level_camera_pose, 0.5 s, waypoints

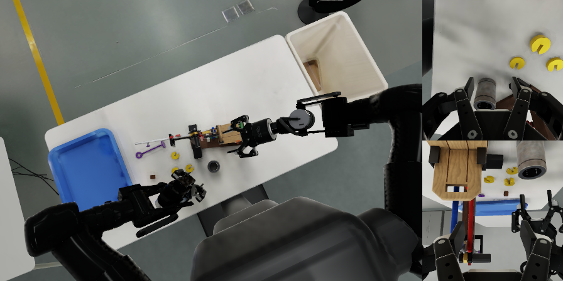R 58 747 84, -79 58 -19, 23 0 -97, 68. L -63 844 -56, 22 96 17, -74 5 67, 64. Camera 926, 0 99 12, 100 0 0
R515687271421558481523500403068 L484711236522596517426505567064

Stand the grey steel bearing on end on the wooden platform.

R513699255439577481530500405068 L482708235521596517425505566064
